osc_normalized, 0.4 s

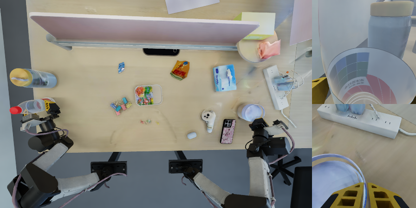R 304 -621 94, 56 -57 -61, -71 -70 0, 3. L 385 539 89, 92 38 -5, 38 -92 0, 84. Camera 459 1 762, -10 -6 -99, 1 -100 6

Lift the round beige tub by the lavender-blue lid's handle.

[-0.004, 0.001, 0.017, -0.002, -0.003, 0.001, 1.00, -0.009, -0.003, 0.009, 0.012, -0.002, 0.000, -0.81]
